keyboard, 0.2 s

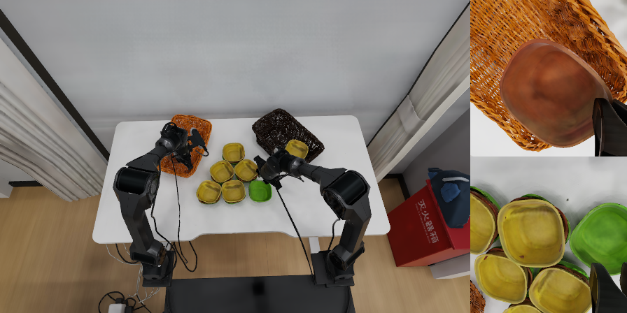R 103 1011 492, -15 97 20, 58 25 -77, 16. L -209 991 564, -5 99 16, 52 16 -84, 4. Camera 1152, -1 87 50, 100 1 0

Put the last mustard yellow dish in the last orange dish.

R> d20 r6 w16 k1 e7 j1 L> d33 r22 s28 i1 e2 j1 x4
